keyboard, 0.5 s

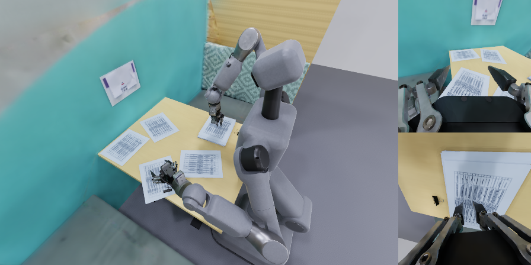R 152 907 953, 22 97 12, -95 19 25, 24. L -213 777 515, -66 28 69, 72 -3 70, 88. Camera 991, 0 72 70, 100 0 0

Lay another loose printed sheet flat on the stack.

R> a69 r12 w19 q10 j2
